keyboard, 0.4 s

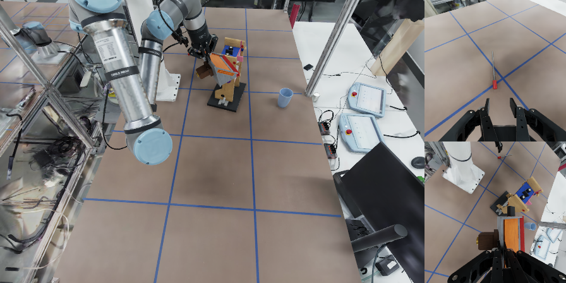R -19 554 820, 24 95 19, 86 -30 41, 7. L -203 888 1486, 28 89 35, 78 0 -62, 52. Camera 1008, 0 82 58, 100 0 0

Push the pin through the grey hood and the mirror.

R> x7 L> d4 f13 w5 x1
